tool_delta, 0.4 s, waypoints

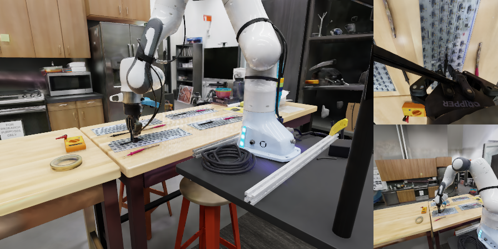R -232 342 914, -2 100 -1, 56 0 -83, 26. Camera 358, 0 29 96, 100 1 0

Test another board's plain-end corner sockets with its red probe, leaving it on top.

R498503461500500509501
